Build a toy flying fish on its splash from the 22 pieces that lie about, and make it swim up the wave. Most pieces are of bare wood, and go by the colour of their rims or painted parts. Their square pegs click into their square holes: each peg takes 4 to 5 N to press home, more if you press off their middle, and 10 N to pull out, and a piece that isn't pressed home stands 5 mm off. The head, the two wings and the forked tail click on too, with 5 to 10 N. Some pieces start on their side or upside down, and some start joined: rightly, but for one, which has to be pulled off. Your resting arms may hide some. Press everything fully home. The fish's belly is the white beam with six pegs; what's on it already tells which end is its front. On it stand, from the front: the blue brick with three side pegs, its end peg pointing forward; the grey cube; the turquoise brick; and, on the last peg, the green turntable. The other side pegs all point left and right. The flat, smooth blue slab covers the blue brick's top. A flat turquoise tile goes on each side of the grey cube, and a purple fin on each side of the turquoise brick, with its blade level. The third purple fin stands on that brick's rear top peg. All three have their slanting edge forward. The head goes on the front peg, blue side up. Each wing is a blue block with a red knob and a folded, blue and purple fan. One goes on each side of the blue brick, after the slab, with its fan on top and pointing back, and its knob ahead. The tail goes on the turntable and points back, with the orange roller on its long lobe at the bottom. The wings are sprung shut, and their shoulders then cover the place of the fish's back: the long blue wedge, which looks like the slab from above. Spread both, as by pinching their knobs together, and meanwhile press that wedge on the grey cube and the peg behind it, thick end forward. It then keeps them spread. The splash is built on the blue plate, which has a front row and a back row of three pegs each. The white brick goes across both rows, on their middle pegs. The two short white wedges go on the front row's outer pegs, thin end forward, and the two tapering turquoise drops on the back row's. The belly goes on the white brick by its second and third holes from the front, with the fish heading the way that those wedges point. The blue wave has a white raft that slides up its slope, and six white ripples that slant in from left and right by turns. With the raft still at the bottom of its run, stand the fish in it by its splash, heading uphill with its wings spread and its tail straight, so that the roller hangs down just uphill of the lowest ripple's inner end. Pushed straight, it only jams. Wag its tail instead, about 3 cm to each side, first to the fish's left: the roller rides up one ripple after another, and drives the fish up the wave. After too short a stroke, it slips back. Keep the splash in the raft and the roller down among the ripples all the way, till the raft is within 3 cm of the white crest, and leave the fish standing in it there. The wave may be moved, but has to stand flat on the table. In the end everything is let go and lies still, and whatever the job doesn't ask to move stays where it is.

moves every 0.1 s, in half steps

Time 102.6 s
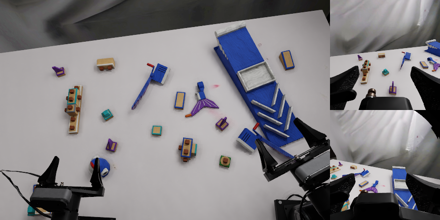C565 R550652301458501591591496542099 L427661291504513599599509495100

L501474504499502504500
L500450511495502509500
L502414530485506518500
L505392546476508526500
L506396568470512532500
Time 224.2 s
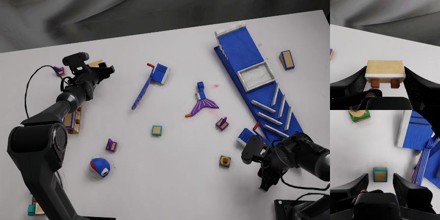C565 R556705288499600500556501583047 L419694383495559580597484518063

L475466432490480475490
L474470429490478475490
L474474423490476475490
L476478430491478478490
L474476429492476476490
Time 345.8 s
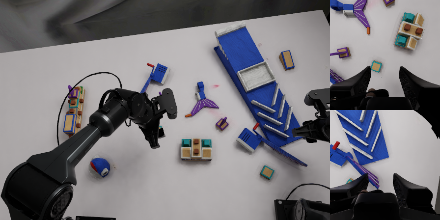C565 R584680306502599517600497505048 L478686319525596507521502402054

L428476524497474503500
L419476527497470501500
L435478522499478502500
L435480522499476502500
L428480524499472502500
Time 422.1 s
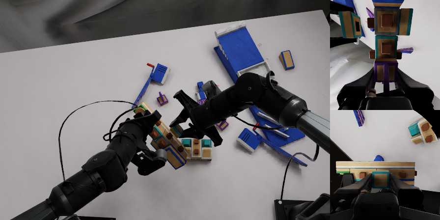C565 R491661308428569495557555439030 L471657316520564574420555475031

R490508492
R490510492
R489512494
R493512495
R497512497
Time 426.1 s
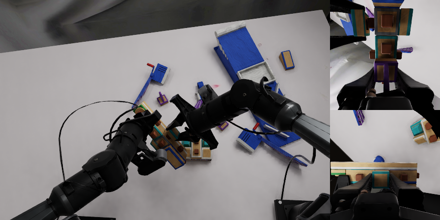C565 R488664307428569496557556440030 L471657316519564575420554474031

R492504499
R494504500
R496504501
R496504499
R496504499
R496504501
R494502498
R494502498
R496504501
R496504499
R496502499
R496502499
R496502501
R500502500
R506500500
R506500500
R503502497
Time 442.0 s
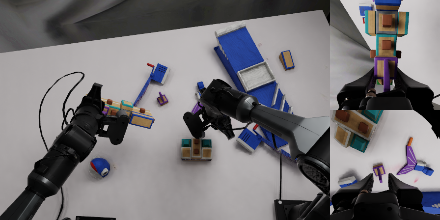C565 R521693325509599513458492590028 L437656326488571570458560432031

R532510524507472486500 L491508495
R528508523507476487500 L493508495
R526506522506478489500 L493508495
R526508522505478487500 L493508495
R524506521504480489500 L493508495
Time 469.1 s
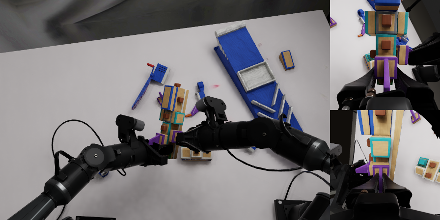C565 R492662301424562518564575516005 L485671299569564533572445457031

R498508506 L512492489501504498490
R499508508 L515490488501506498490
R499506510501504496496 L517488489501506498490
R497506509502504494496 L517486487503508497490
R496506511504504495496 L521484484503510497490
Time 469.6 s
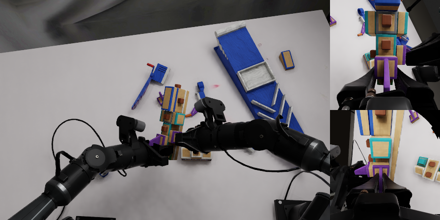C565 R492663301425563519566574515005 L485671299569565533572445457031

R497506509 L521484484501510496490
R499506510 L520482486501510496490
R499506510 L521482484501510496490
R499506510 L521482484501510496490
R499506510 L521482484501510496490
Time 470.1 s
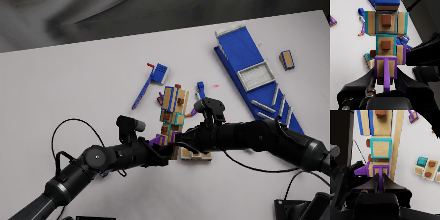C565 R491663301425564519566573515005 L485671299568565533572446457031

R498506512 L522482485501510496490
R499506510 L522482485501510496490
R499504510 L522482486502510494490
R498504512 L522482485502510494490
R499504510 L522482485501510496490
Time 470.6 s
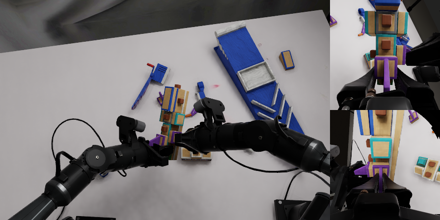C565 R491663301425564519566573515005 L485671299568565533573446457031

R499504510 L522482485501510496490
R499504510 L522482485502510494490
R499504510 L522482485502510494490
R499502508 L515484493501508496490
R499498504502502501496 L509486499501504496490
R501496503 L503490503503502497490
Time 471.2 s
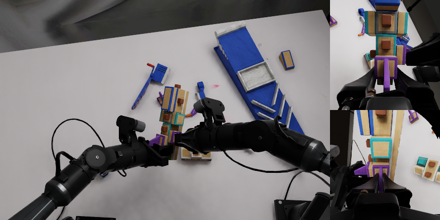C565 R491663301425564519566573515005 L485671299568565533572446457031

R502496501 L497496508503500497490
R502496501500500500516 L500496506
R502496501500500500516 L501496504
R503496499500500500511 L501496504
R499496496
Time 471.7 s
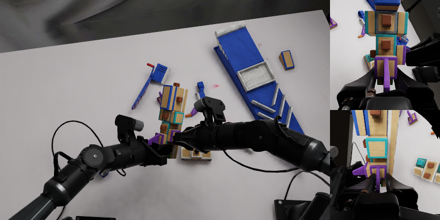C565 R492663302426564520567573515019 L484670299569564534572446456031

R499496496
R499496496
R513484492
R527472488
R538462484
R542458477 L499502504
R536462475 L496502505
R531468477 L496502505
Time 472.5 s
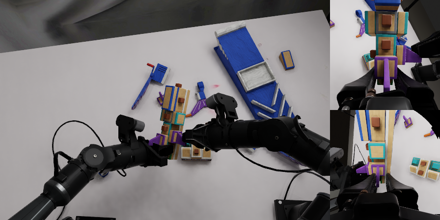C565 R498659301426564522567573514020 L485670299570563533570445455031

R520476479 L474502514499490504490
R512482483 L452502523497484508490
R505484485 L428502530496476511490
R503486486 L413504535495474513490
R503486486 L412504535493472513490
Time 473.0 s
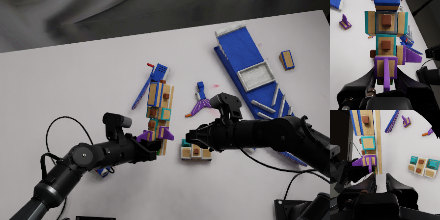C565 R500657300426564521567573513020 L477669302565567537576447462031

R497496501504494495508 L410504534493472513490
R491506514508494490508 L410504534493472513490
R485514524508492488500 L410504534495472513490
R478524539512492483500 L410504532495472513490
R471530551516492480500 L412502533495472513490
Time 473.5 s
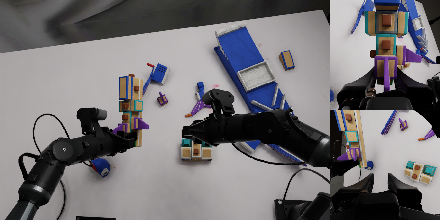C565 R498662306432570522573566517027 L458669309551573545586453479031

R469534559519490477500 L412502533495472513490
R478522543514494484500 L434502524497480509490
R476522545514494484500 L434504524495480509490
R472526550515494482500 L427506527495476509490
R467532558518492479500 L417508530492474510490
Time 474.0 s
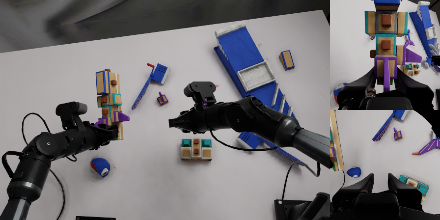C565 R493670316441576525580554525027 L446668313542576549590458489031

R476522545514494484500 L432512525493478508490
R476520545514494484500 L447512519494482506490
R471522551516492480500 L454512516494484506490
R466530560519492477500 L454510516494484506490
R476518545514494484500 L461510514496486505490
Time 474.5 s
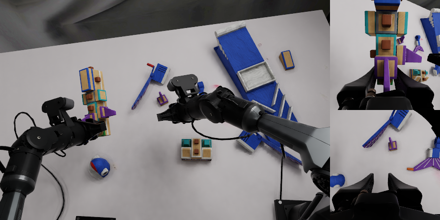C565 R488681329453583531587536534027 L436668316533580551593462500031

R476520545514494484500 L473510512497488503490
R471522551515494482500 L483512507497492501490
R468528561519494477500 L487512508497492501490
R478518543513496481500 L487510508497492501490
R482518540511496481500 L487510508497492501490
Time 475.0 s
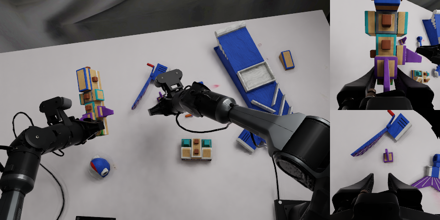C565 R483689340463585537589522540027 L435668317531580551593463501031

R482518540511496481500 L485510507497492501490
R481520542511496481500 L487510508497494501490
R484516535510496482500 L487510508497494501490
R488508528509498486500 L487510506497494501490
R492498516506498489500 L487510506499494502490
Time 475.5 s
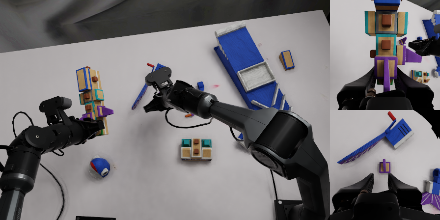C565 R479695348470586541589510544027 L435668317531580551593463501031

R495494513505500491500 L487510506497494501490
R495492513505500493500 L487510506497494501490
R493492513505500493500 L487510506497494501490
R494494511505500493500 L487510506499494502490
R494492511505500493500 L487510506499494502490
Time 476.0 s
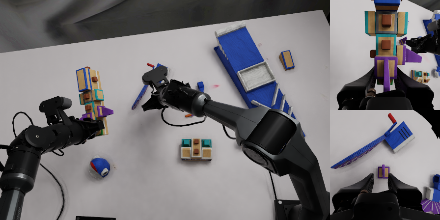C565 R478698351474586543589504545027 L435668317531580551593463502031

R497492509505500493500 L489508507
R497490508505500493500 L489508507
R499486504 L489508507
R500484500 L490508505
R501482498 L490508505
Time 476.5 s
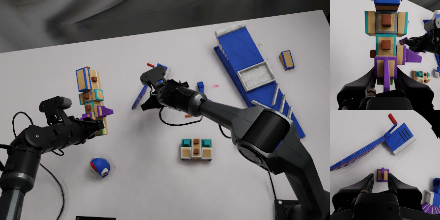C565 R477699353476586544589501546027 L434668317531580551593463502031

R501482498 L490508505
R501482498 L492508504
R501482498 L492506504
R499480497 L493506502
R499482497 L493506502
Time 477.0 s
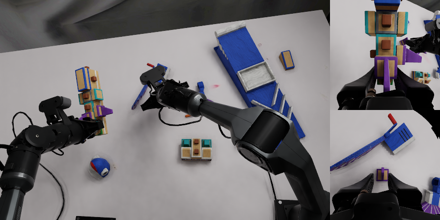C565 R477699353477587544589500546027 L434669317531580551593463502031

R500486500 L493506502
R500486500 L493506502
R500486500 L493506502
R500486500 L495506502
R500486500 L497506501
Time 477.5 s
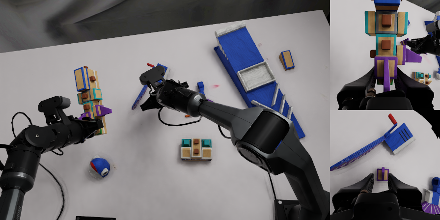C565 R477699353477587544589500546027 L433669318530580552593463503031

R500486500 L498504499
R500486500
R499488502
R499492502
R499494502
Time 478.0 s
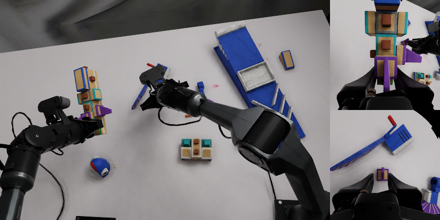C565 R477698353477586545589500545027 L433669318530580552593463504031

R500494500
R500496500
R500496500
hold
hold
R500496500
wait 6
R499512504498500499500
R500522506496500499500
R498532512
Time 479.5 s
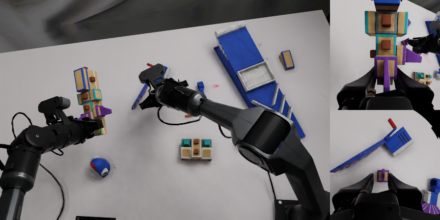C565 R476697353477586545589500545027 L433669317530580552593463504031

R498540512
R499536510
R498532512
R495528513
R493528513
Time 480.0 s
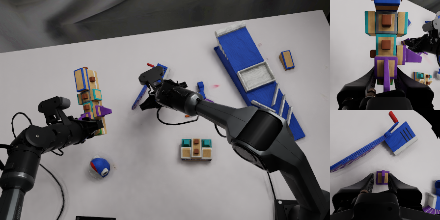C565 R476702354478587544589500545027 L433669317530580552593463504031

R494522511
R494520511
R495522513
R495522513
R496522511
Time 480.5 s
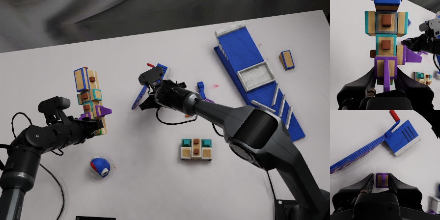C565 R475704356478587544589500545027 L433669317530580552593463504031

R497518508
R497514508
R498512506
R498512506
R498512506
R498512506
R498512506
R498512506
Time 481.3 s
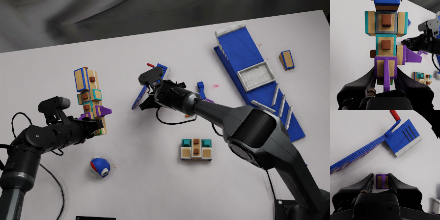C565 R475705356478587544589500545027 L433669317530580552593463504031

R499510504
R499508504
R499508504
R499506502
hold
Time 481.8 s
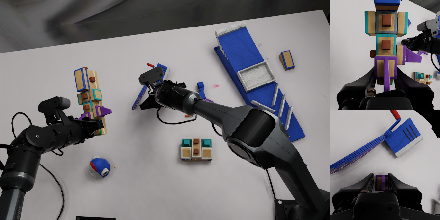C565 R475706356477587544589500545027 L433669317530580552593463504031

hold
hold
R500502500499500502472
R500502500500500500472
R500502500500500500487
hold
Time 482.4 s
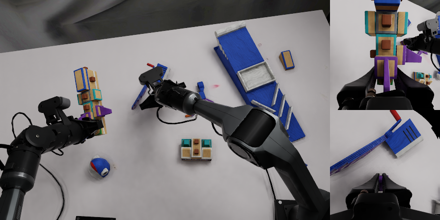C565 R475706357477587544589501545005 L433669317530580552593463504031

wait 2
R503488499
R503472499
R503460499
R503446499
R519442507500504500496
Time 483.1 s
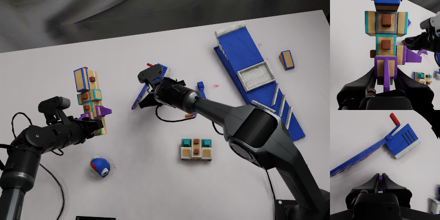C565 R475703357477587543589501546005 L433669317530580552593463504031

R535444510500508500496
R556442515500512500496
R570440518498516499496
R567450513496514499496
R570452512496514499496
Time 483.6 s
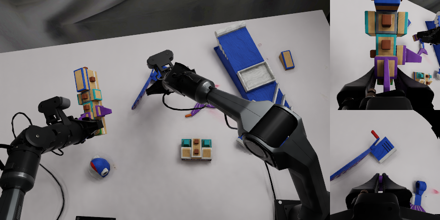C565 R483691361478586546592502539005 L433669317530580552593463504031

R571450510496514499496
R565454508496514499496
R567452509496514499496
R571450510496514499496
R565454508496512499496
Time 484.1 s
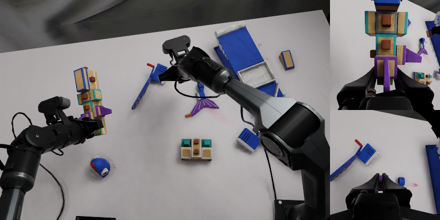C565 R497681365482586547596504529005 L433669317530580552593463504031

R559460506496512499496
R550464503496510499496
R532474499498506499496 L493506502501502509490
R518482496 L487514502500506517490
R508486496 L477520505505512529490
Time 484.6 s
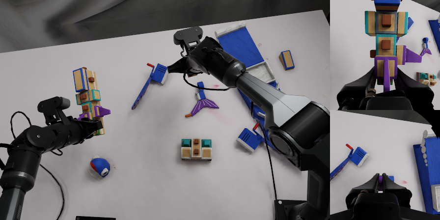C565 R503676367485587547597504524005 L431671318525582552595469503031

R505492493 L474524508506516538490
R505492493 L475522512510522544490
R505492493 L476520515511524546490
R505492493 L479514518512526544490
R505492493 L482508521514528543490
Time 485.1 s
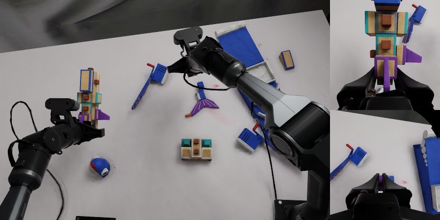C565 R504676367485587548597504524005 L426675320509584554599497487031

R505492493 L488502523515528541490
R504494495 L493500525518530540490
R503498497 L500496525516532538490
L504494525516530533490
L507494522514524526490
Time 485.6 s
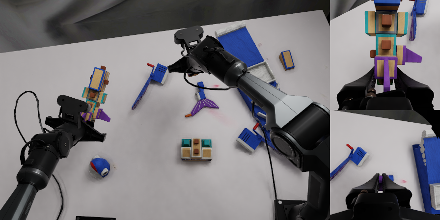C565 R504675366485587547597504524005 L424676324500580561592524469031

L510492520514522522490
L510492519512522519490
L515492518512522519490
L512492515509518516490
L509494510507512511490
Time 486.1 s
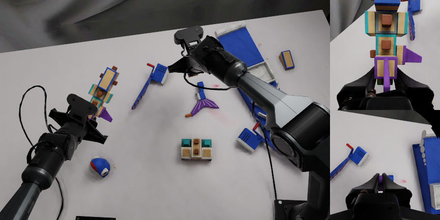C565 R504675366485587547597504524005 L425676326498576565583537459031

L506494506505504504490
L507496505
L505496504
L505496504
L505496504
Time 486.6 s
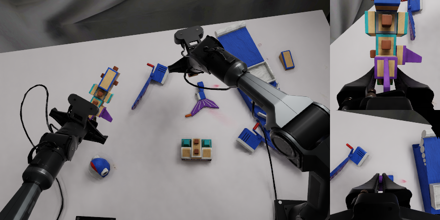C565 R504675366485587547597504524005 L425675327497575566582539458031

L505496504
L505496504
L505496504
L505496504
L504496501
hold
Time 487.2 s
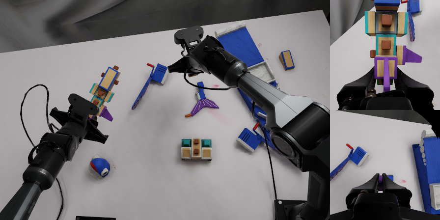C565 R504675366485587547597504524005 L426675327498575567582539459031

hold
L510496508506514508490
L521494514512526519490
L531492519516536527490
L538492520518540527490
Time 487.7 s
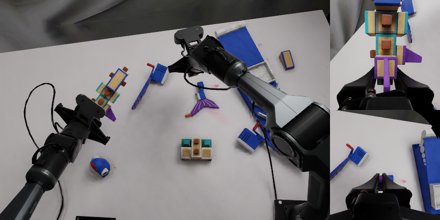C565 R504675366485587547597504524005 L429674329500570571571550450031

L541492516517540525490
L543492515517540525490
L549492511517542525490
L552494508517542525490
L557496501515544522490
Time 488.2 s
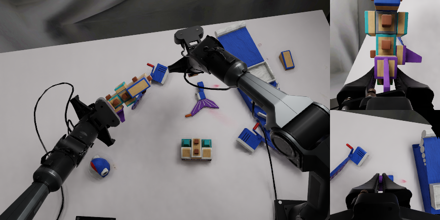C565 R504675366485587547597504524005 L439673332511563577546566440031

L560500498514544522490
L564502493512546519490
L568504488512546519490
L568506481511548517490
L568508475509548516490
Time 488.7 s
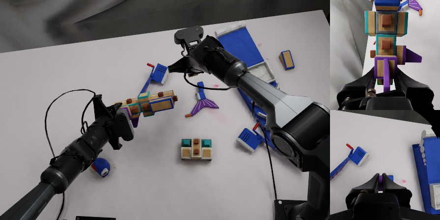C565 R504675366485587547597504524005 L452674330529558576515576436031

R496498482496494505496 L568512469508548513490
R491494465492488510496 L567514466506546513490
R482488443489480519496 L565516461504546512490
R471482431487474525496 L561516458504544512490
R475486451493480521496 L540512470502530507490
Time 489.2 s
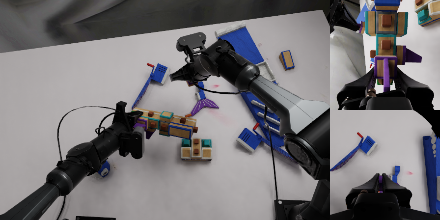C565 R503674356473589537593515533005 L466676323548558566486579440031

R474486448492478523496 L540514465502530507490
R474484440489476526496 L542518460502534507490
R480486455493480521496 L533516467500526506490
R476484449492478523496 L533518461502530507490
R475484438489476526496 L536520453501534509490
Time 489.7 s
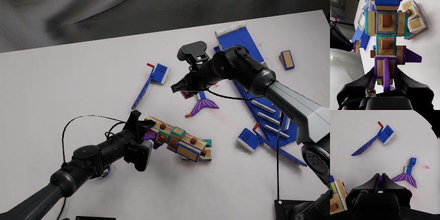C565 R499671345457587526585529543005 L473678316558559556472579446031

R479488450491482520496 L527518461500526506490
R478486443488480521496 L520516467500522506490
R477486433486476523496 L516514474500518506490
R483490445489480519496 L510510482499512504490
R481488438486478521496 L503508491499506504490
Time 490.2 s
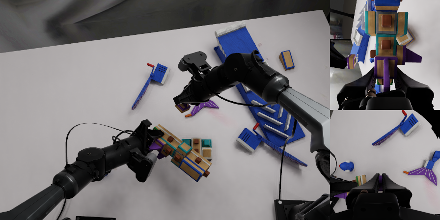C565 R495668332440579510571547553005 L479680309565561545459578453031

R480486436486476523496 L499506497
R482488443487478519496 L498506499
R483490447490482518496 L497504501
R485492452490484516496 L495504502
R486494457491486514496 L495504502498494499490
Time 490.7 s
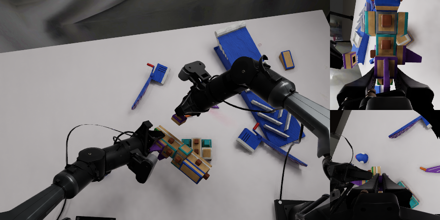C565 R492666322431572498559558557005 L479680308565562544458578454031

R488494462492486512496 L495504502
R490494469492488510496 L495504502
R492496476495492509496 L494504504
R492502480496494505496 L494502504
R491506484497496503496 L494502504
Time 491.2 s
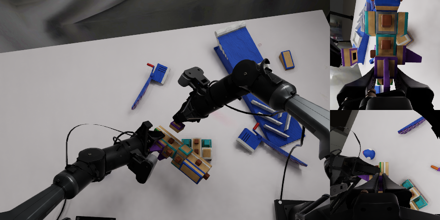C565 R491665317427567491551564558005 L479681308565562544458578454031

R489510483 L494504504
R488512485 L494504504
R488510487 L494502504
R490504492 L494502504
R492502499 L494504504
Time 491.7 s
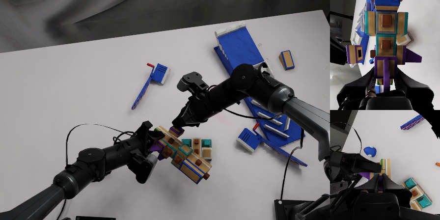C565 R490667314427567488550565557005 L479681308565562544458578454031

R494500500 L494504504
R494500500 L494502504
R494500500 L494502504
R494500500 L494504504
R494500500 L494504504
R496500501 L494504504
L494504504
L494502504
L494502504
L494504504
L494504504
R499500491505504504496 L494504504
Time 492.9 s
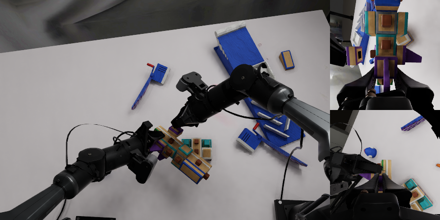C565 R489667314426567489550565558005 L479681308566561544458578454031

R499500485508508507496 L494504504
R499498485508508507496 L494504504
R495500490507504505496 L495504502
R494506494 L497502503
R494510494 L497502503
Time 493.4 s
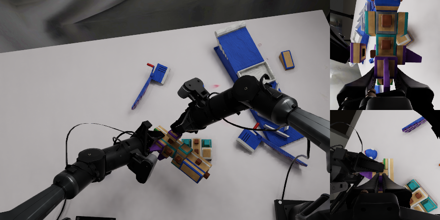C565 R489668311424565494550564559005 L479681308565561544459578453031

R494512494 L497502503
R494510494
R495506496
R499504497
hold
